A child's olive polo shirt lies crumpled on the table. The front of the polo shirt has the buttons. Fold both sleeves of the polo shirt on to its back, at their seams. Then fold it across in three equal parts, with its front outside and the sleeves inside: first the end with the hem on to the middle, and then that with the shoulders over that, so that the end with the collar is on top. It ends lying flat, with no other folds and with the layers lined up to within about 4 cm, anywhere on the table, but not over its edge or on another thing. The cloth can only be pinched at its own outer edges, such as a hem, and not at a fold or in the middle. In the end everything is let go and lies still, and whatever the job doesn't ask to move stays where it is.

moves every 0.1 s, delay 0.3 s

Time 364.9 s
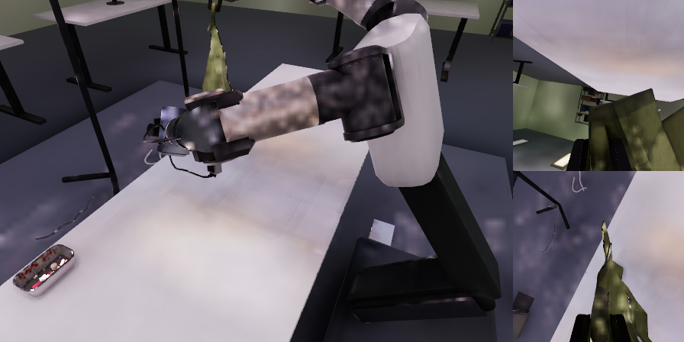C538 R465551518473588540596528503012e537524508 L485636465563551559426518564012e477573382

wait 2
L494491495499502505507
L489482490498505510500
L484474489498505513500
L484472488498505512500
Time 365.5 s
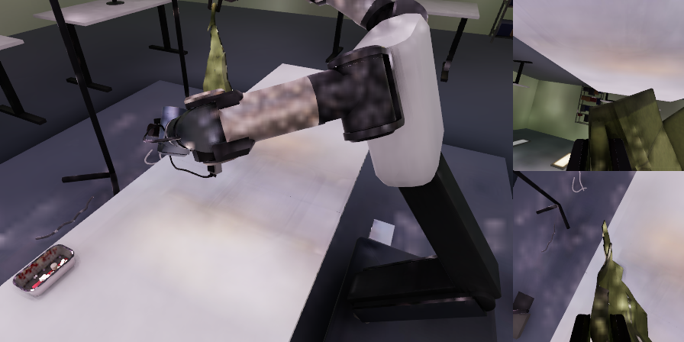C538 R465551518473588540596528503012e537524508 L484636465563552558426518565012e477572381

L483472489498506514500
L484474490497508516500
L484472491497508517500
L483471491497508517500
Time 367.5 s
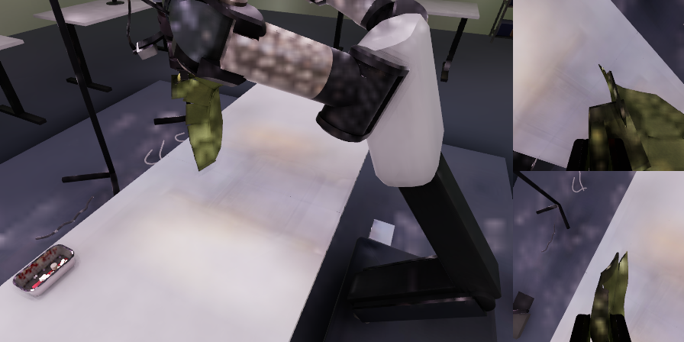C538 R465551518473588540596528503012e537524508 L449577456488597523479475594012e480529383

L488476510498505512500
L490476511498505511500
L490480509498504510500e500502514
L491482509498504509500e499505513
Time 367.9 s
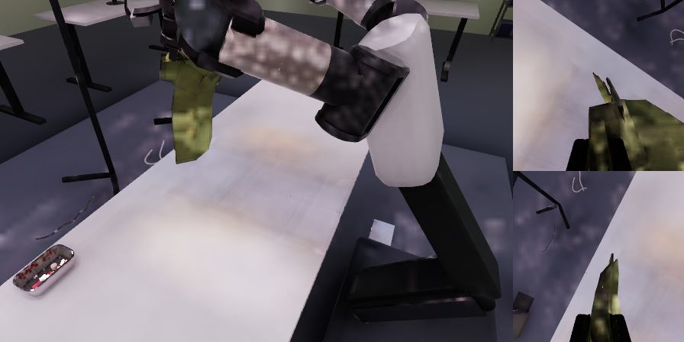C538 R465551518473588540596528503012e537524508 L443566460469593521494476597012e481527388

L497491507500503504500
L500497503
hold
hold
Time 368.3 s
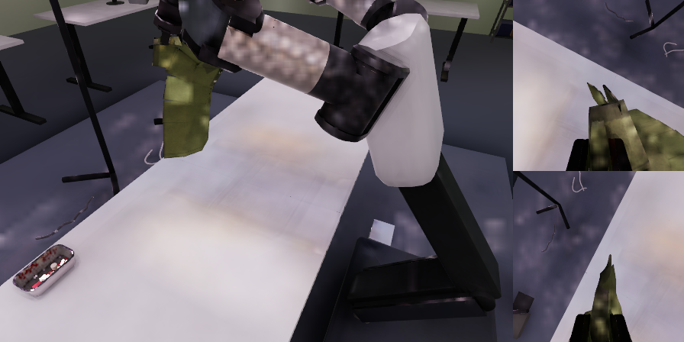C538 R465551518473588540596528503012e537524508 L439558463458588521503478598012e481526393

hold
hold
hold
hold
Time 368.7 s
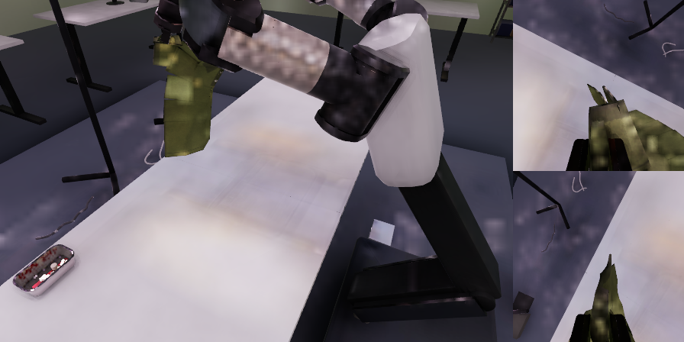C538 R465551518473588540596528503012e537524508 L439557464458588521503478598012e481526393

hold
hold
hold
hold
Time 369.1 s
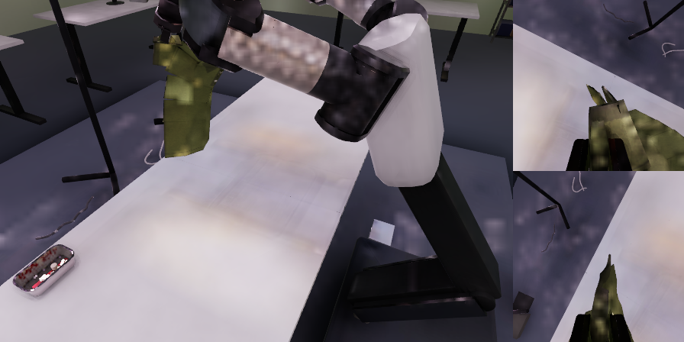C538 R465551518473588540596528503012e537524508 L439557464458588521503478598012e481526393

hold
hold
hold
hold
hold
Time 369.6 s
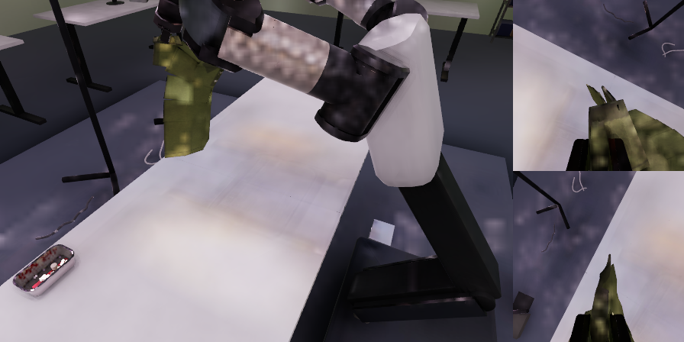C538 R465551518473588540596528503012e537524508 L439557464458588521503478598012e481526393

hold
hold
R500506498499492501500 L502504501496500500500
R499511496497484503500 L503507502493499500500
R500515497496481503500 L504509504492499501500
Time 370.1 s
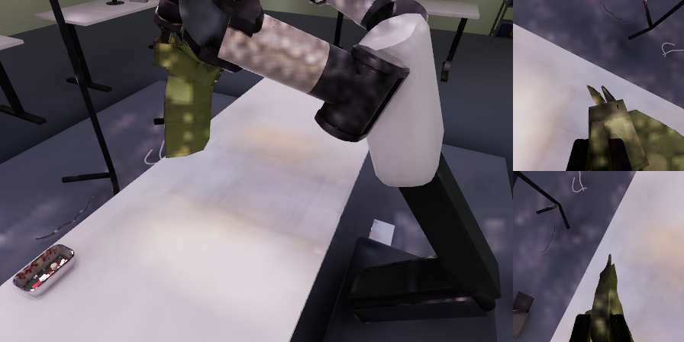C538 R465551518473588540596528503012e537525509 L439557464458588521503478598012e482526394

R500515496497481503500 L503509503492499501500
R500515496497481503500 L504509503492498500500
R500515496496482503500 L504508503492498500500e503506521
R500515496496482503500 L504508504492499501500e503507520
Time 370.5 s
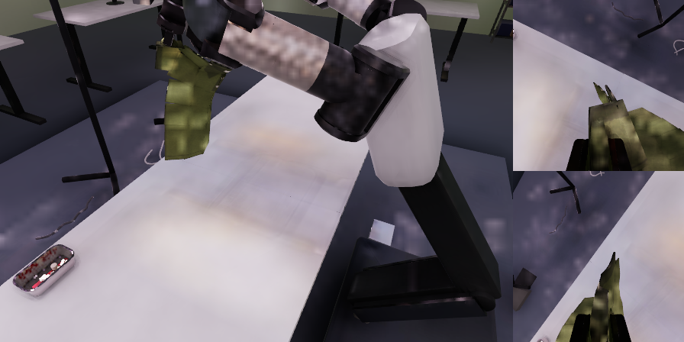C538 R465555516462588530592532522012e541529519 L440560464458590513503487599012e482526398

R500515496497481503500 L504510505492499500500
R500515496496482503500 L504510503492499500500
R500514496496482503500 L504509502492499501500
R501514496496482504500e515511516 L504508502492499501500
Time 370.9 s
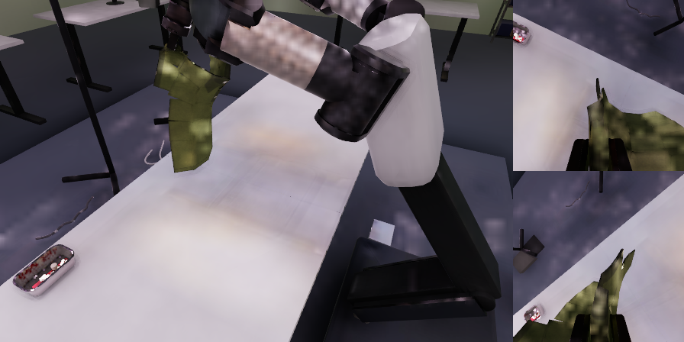C538 R464560514452587514581538545012e547535530 L441564466457590502501498600012e484528406

R502514495496482504500e515511515 L504508502491499501500
R504514497498488501500 L505508500493499500500
R506513496498493500500 L507509499496499500500
R506512494498494500500 L508510498497499499500
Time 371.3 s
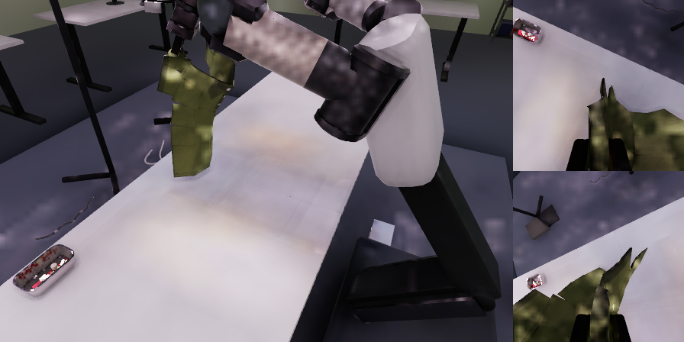C538 R464566512446584495563545563012e552540537 L443567467457590492500509600012e486529412

R507513495498494500500 L508512497497500499500
R504508497499496500500 L505508498
R506507498 L505508496498499499500
R508508495 L507510495
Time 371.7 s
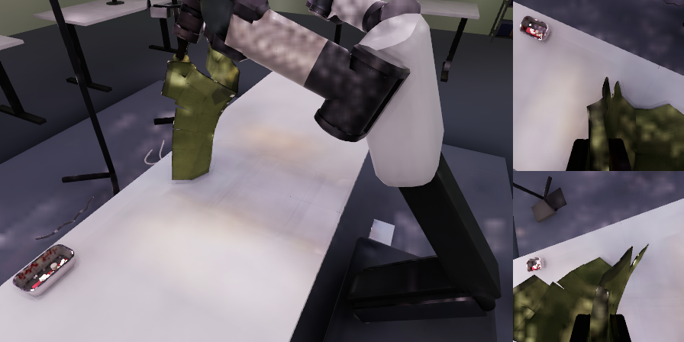C538 R467571510447583486555547569012e556544540 L446571467458590487499514599012e486530415

R509511495499500499500 L509512494
R509510496 L509511494499500499500e497498492
R510510496499500499500 L509510494e498497493
R510510495 L508509494499500500500
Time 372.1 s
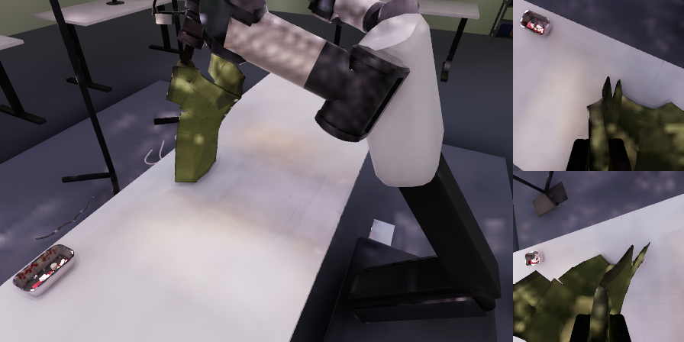C538 R469575508447584485554547570012e558546542 L449575466459590485499516599012e485531414

R509511495499500498500 L509510495499500499500
R509510496 L509512495
R506506498 L505507496
R506507497 L505506496499500499500
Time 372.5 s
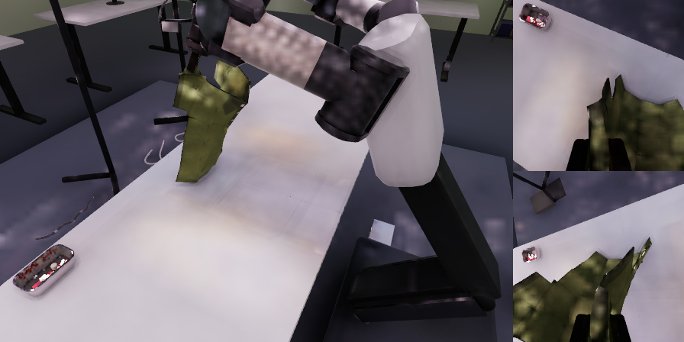C538 R473579507449584484555547569012e561547544 L453579464460590485499517599012e484531411

R508509496499500499500 L507508496
R510511496 L510511495499500499500
R510510495499500498500 L510511495499500498500e500497496
R509510495 L509510495e500496496
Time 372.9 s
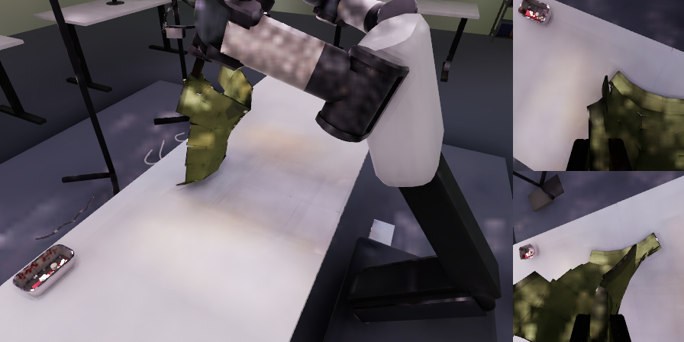C538 R476582505450585483555547569012e562548545 L456582462461591484500517598012e483532409

R510511495 L508509494499499500500
R510512496500500499500 L509510494499499499500
R510511496499500498500 L509511494
R509510496 L508511494498500498500
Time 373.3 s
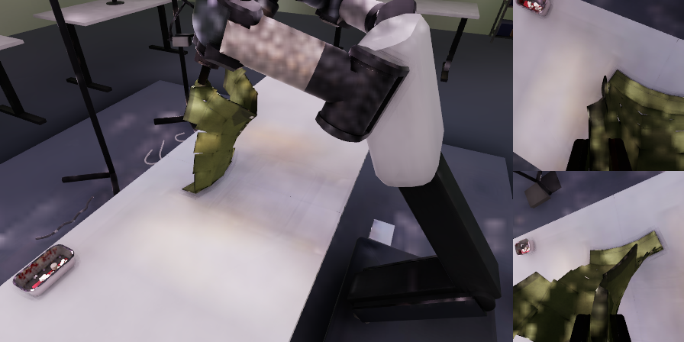C538 R480586503451585482556546569012e565550546 L460586461463592483500518598012e482532407

R510511495499500497500 L509511494498500498500
R510511495499500497500 L509511494498500498500
R510511495499500497500 L509511494498500497500
R510511495499500497500 L509512494498500497500
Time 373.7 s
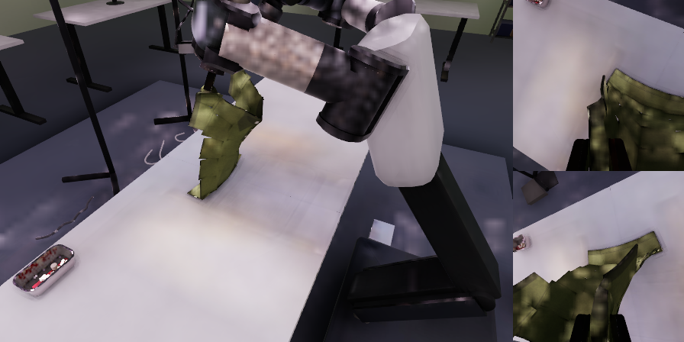C538 R484590501453586481557546568012e567551547 L464590459466592482500519598012e482534406

R510511495498500497500 L509511494e500498498
R511511495498500498500 L510511494498499498500e501497499
R511511495499500498500 L509509494498499498500
R510510495499500497500 L509510495498500498500
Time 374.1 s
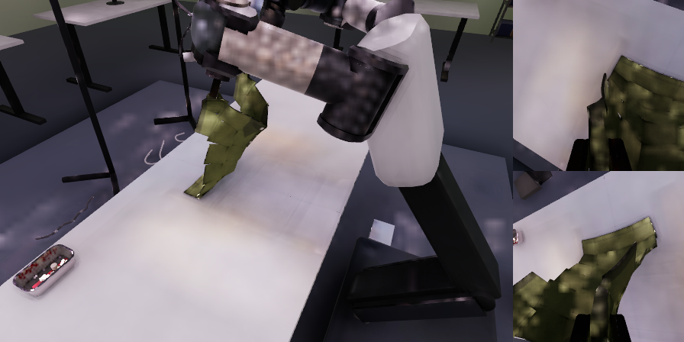C538 R488594500456588481559544568012e568552548 L467594457469593480501521598012e481535406

R509510495499500497500 L509511494498500498500
R510511495498500497500 L509511494498500497500
R511511495498500497500 L509511494499500497500
R511511495 L509511494499499498500
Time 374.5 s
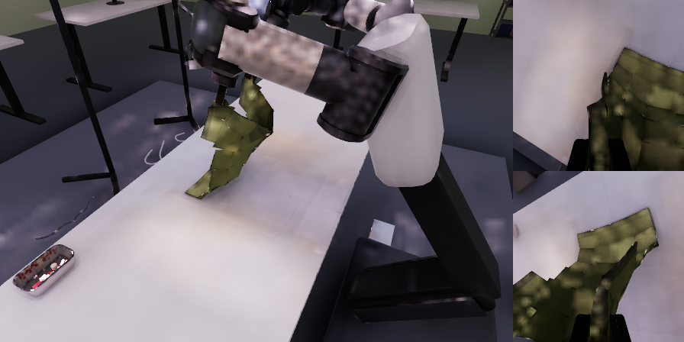C538 R492598498460589479561544566012e570553548 L472598455472593478502523597012e481535405

R510511494499500498500 L510511494498499498500
R510511495499500497500 L510511494498500498500
R510510495499500497500 L510511494498500497500
R510510495498500497500 L510511494498500497500
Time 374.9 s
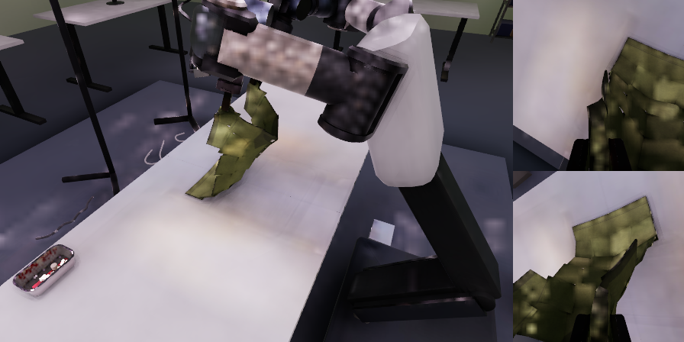C538 R496602495463590477562543565012e571554549 L476602453476594477502524597012e480537404

R510511495498499497500 L509511494e500499500
R511511496 L509512493498500498500e500499500
R511511495499500498500 L508510493498500498500
R511510496499500497500 L509510493498500498500
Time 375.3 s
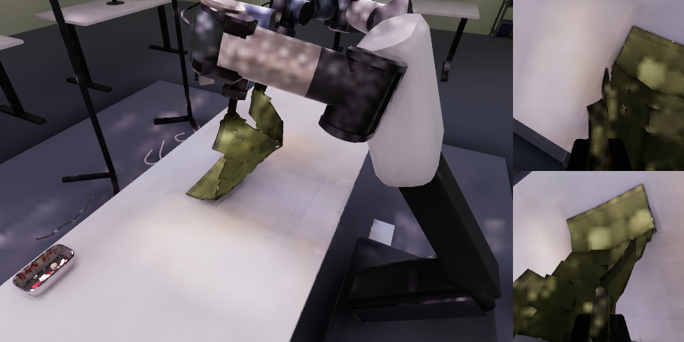C538 R500606494466591475564542565012e572556549 L480606451479595475503526596012e480539404

R510510496499500497500 L509511493498500497500
R510510495498500497500 L509511493498500497500
R510511495498500497500 L509511493
R511511497498502497500 L509511493498498498500
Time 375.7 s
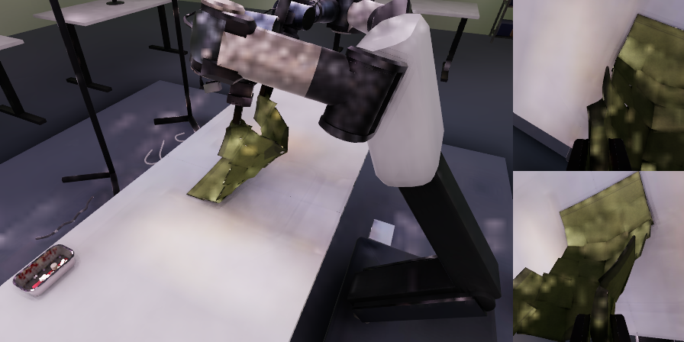C538 R504611492469592474565540564012e574557550 L484610448482595473505528596012e479539404

R512510497498503496500 L508511492498496497500
R512510498499503496500 L508511491498496497500
R512510498498503496500 L508510491498496497500
R512511498498503496500 L508510491498496497500
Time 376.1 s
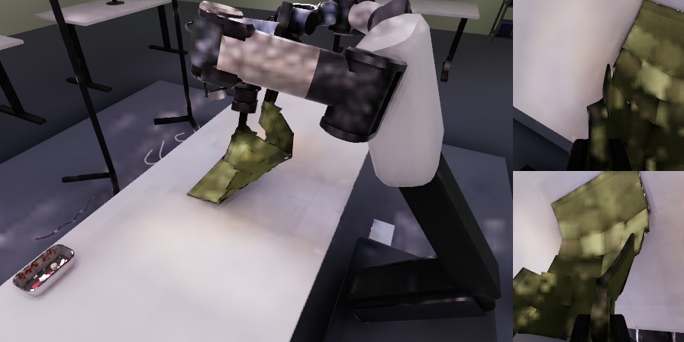C538 R509615490473592472568539562012e575558550 L487614446486595471504529595012e479541404

R512511498498504495500 L508511491499496497500
R508507498499502497500 L505508493499497498500
R507507499499502497500 L505507493498497498500e500498498
R510508499498504496500 L506509492498496498500e500499498
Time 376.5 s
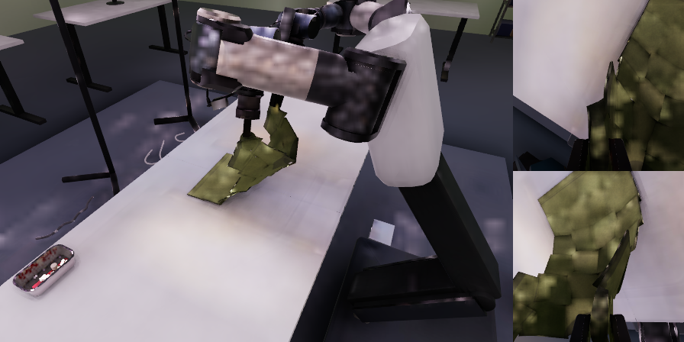C538 R513619489477593471573536558012e577559551 L491618443492595469500531595012e478543403

R512510500497505495500 L505509490498495498500
R512510500498504495500 L506510489499495497500
R512510499498504495500 L507510489499495497500
R512509499498504496500 L507510490498495497500
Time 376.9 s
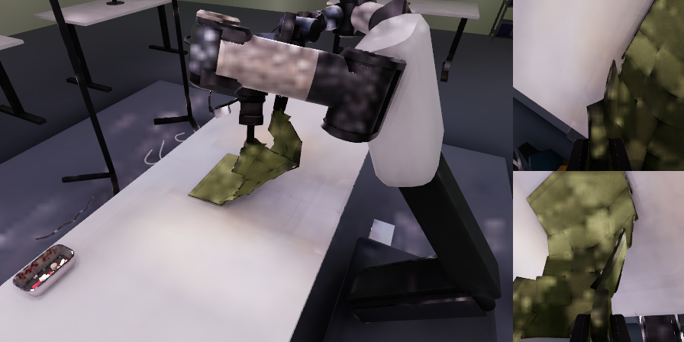C538 R517622489480593470577534553012e578560551 L493621440497594467497532595012e478544402

R512510499498504496500 L507510491498495497500
R512510499498504495500 L507510490498495497500
R512510500498505495500 L507510489498495497500
R512510500497505495500 L507510489498495497500
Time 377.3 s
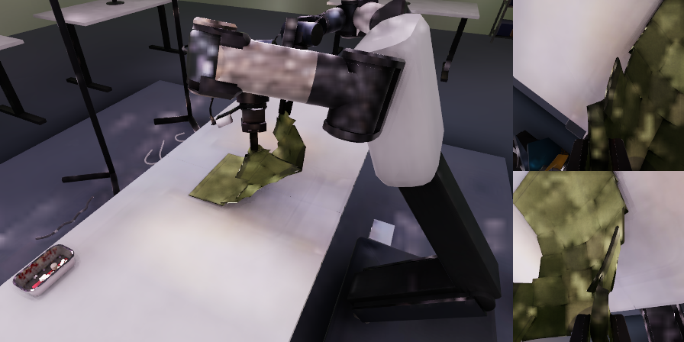C538 R521625489484593468583530548012e581561551 L496625437503594466492534594012e477546399

R512510499497504495500 L507511489498495497500
R512509499498504495500 L506510490498495498500
R511509500499505496500 L506510490499495499500
R512510500500505496500 L507510490500494499500
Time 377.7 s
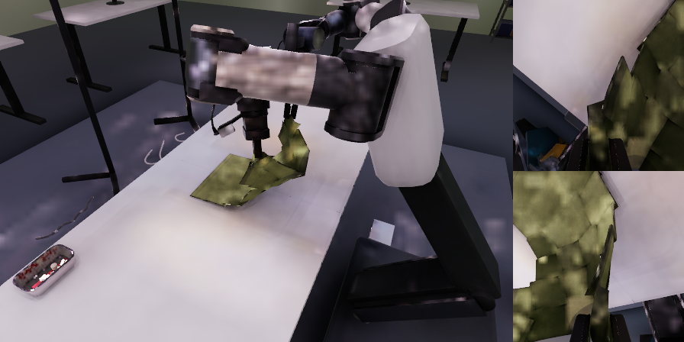C538 R526629489488593466587526541012e583562552 L499629433510593465487536592012e476549397

R512510500501506496500 L506510489500493500500
R512510500501506496500 L506510489500493500500
R512510500501505496500 L507511489500494500500
R509507500501504497500 L505508492500496500500
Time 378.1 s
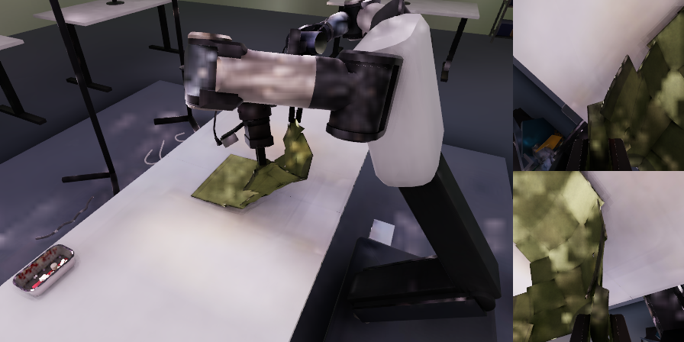C538 R530633489491594466592521534012e585563552 L502633430514593466480536591012e476551394

R509507499501504496500 L504508492500495500500
R511509500502505496500 L505509491501494500500
R511510499501505496500 L506510490500494500500
R511509499501504496500 L505509491500494501500e500499493
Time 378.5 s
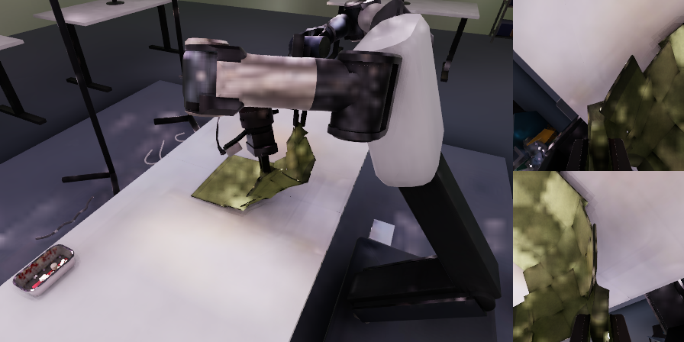C538 R534636489494594468595516527012e586563552 L504636427517593468473536589012e475552390

R509507500501504497500 L505508492500495501500e500498494
R509506500501504497500 L503506492500496501500
R507506500501503498500 L502505494501497500500
R506505500501502498500 L503505494500497500500
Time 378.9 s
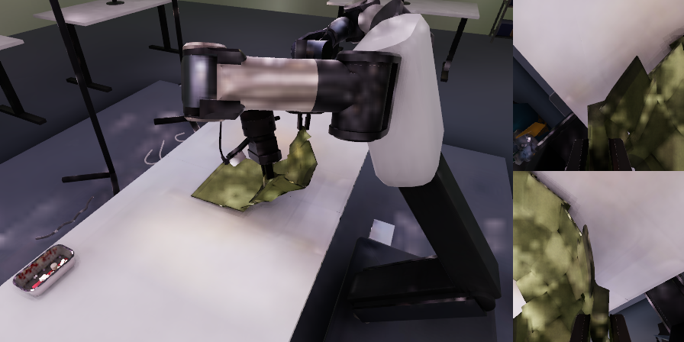C538 R538640489497595470597510521012e587565552 L507640424519594471465534587012e475553387

R506505499501502498500 L503506494500496500500
R506505499501503498500 L503506494500496500500
R506505499500502498500 L503505494500497500500
R505504499500502498500 L503504495500498500500
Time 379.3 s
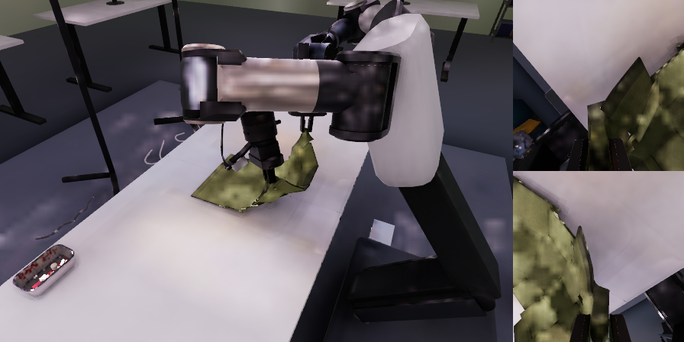C538 R541642490498596472598507516012e587566552 L508641422520594473461533586012e475553384

R504503500 L502504495500498501500
R504503500501501499500 L501504496500498501500
R504503500501502498500 L502503496499498500500
R504503499 L502503496
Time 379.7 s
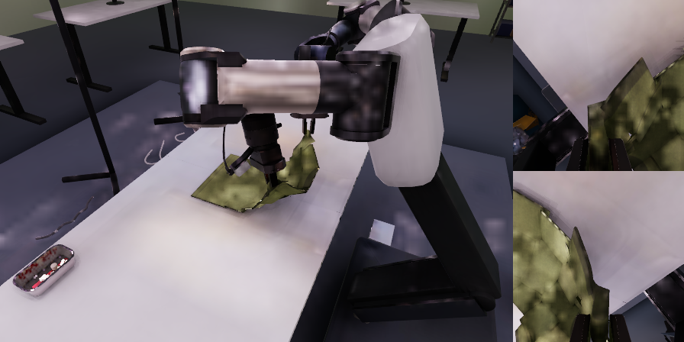C538 R543643489499596472599504513012e587566552 L509643420521594475457532585012e475554382

R503503499 L502503496500498500500
R503503500500501499500 L501503497
R503502499 L501503497
R502502499500501499500 L501503497500498500500
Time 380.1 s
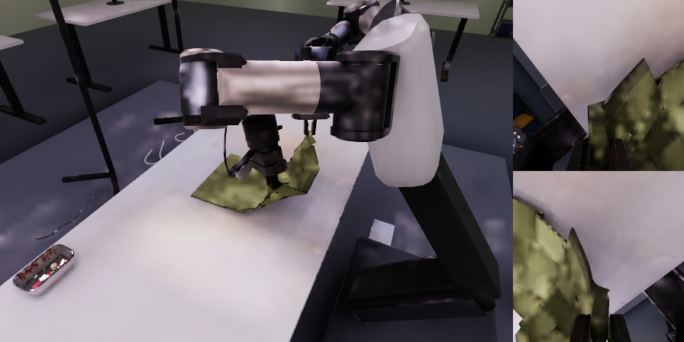C538 R544644490501596473599502511012e587567551 L510644419522594475455532583012e475555382

R502502499 L501503497
R502502500500501499500 L501502497
R503502500 L501502497499499500500
R503502500501502499500 L501503497
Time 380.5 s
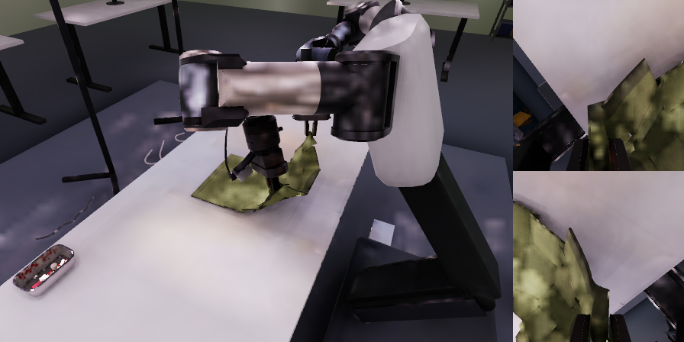C538 R545645489501596474600501510012e588567551 L510645419522595476454531583012e475555380

R502502500 L501503497500498501500
R502502499 L501503497
R503502499500501499500 L501502496
R503502499 L501502497499499500500
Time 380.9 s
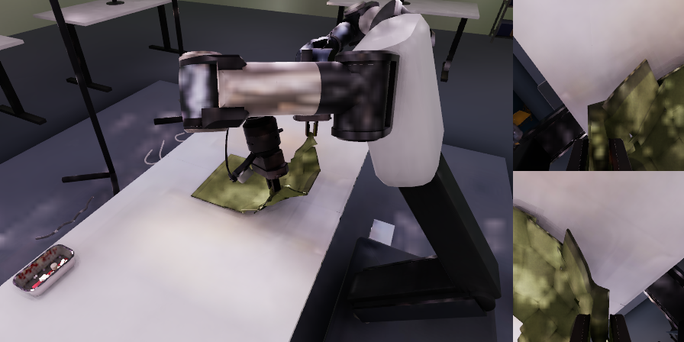C538 R546646490502597474600500507012e588568551 L511646418522595477452531582012e475555380

R502501500 L501502498e500505496
L500501498e500505496
hold
hold
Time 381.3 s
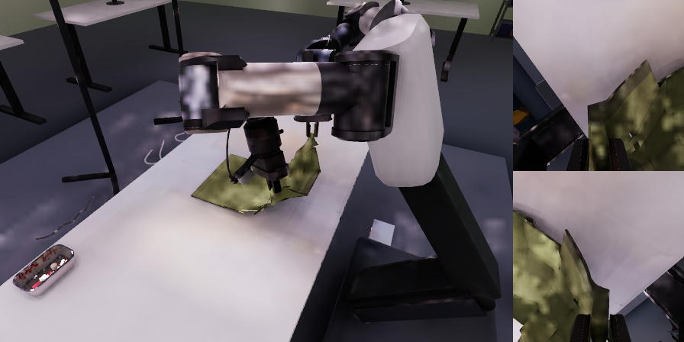C538 R546646490502597474600499506012e588568551 L511646417522595477451531581012e475556379

hold
hold
R504505498501502499500 L503505497500497501500
R509509498502504498500 L507509495501495501500
R512510497502505497500 L510511493500494500500
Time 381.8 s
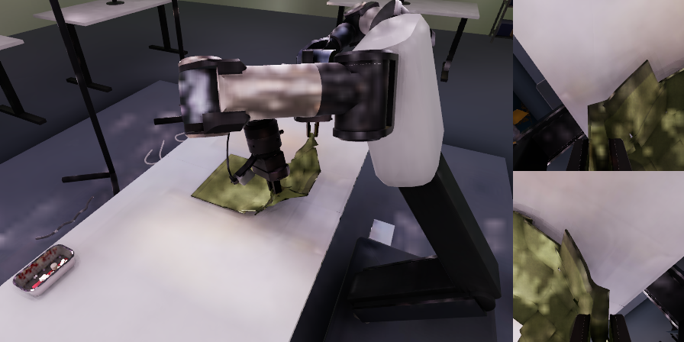C538 R546647490502597474600499506012e588568551 L511646417522595477451532581012e475557378

R511510498502505497500 L509510493500494501500
R511510497502505497500 L510510493500494501500
R510509497502504497500 L509509493500495501500
R510509497502504498500 L508509494500495501500
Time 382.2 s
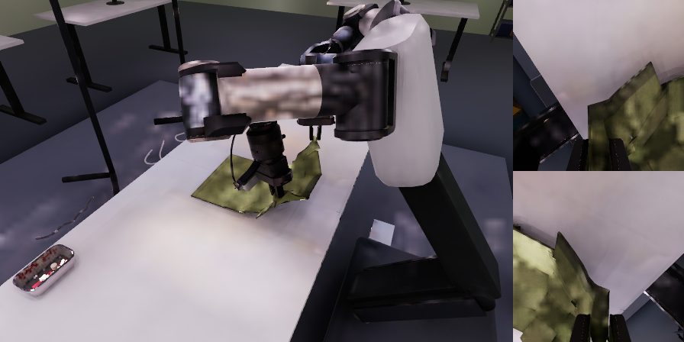C538 R550650489503597477600497500012e589570551 L513650416522595479444530578012e476559377

R510510498502505498500 L509510494501495501500
R511510498502505497500 L510510493501495501500e503513490
R511510498502505497500 L510510492500494501500e503514490
R511510497502505497500 L510510494500494501500
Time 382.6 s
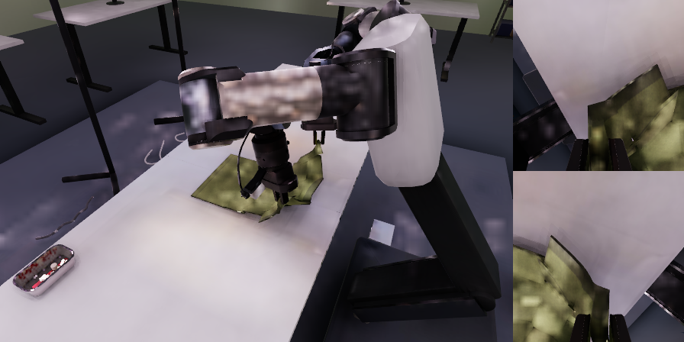C538 R554654488505598480600493493012e589573550 L516653414521596482438528573012e476561375

R510509497502504497500 L508508495501495501500
R509509497502504498500 L509509494501495500500
R510510498502505498500 L510510493500494500500
R511510498502505497500 L510510493500494501500
